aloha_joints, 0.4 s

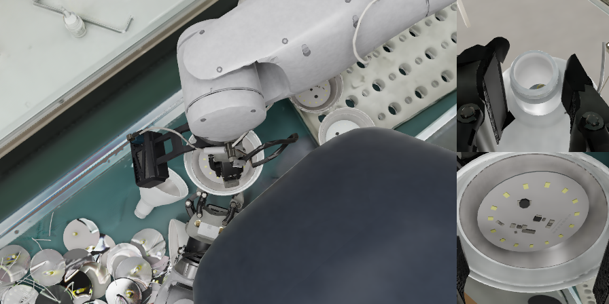R joints 42 -64 -21 -112 38 12 73, 278 -38 353, -13 10 -99, 89 -43 -16, 86. L joints 111 -73 -62 -113 -84 23 -27, 265 -28 263, 55 -81 21, 83 56 0, 32. Camera 190 25 1049, 13 -10 -99, -62 -78 0
[1.943, -1.272, -1.089, -1.975, -1.473, 0.398, -0.466, 0.26, 0.739, -1.123, -0.366, -1.946, 0.669, 0.204, 1.281, 0.72]

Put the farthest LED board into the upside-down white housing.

[1.943, -1.272, -1.089, -1.975, -1.473, 0.398, -0.466, 0.00, 0.791, -1.133, -0.396, -1.935, 0.711, 0.176, 1.270, 0.72]
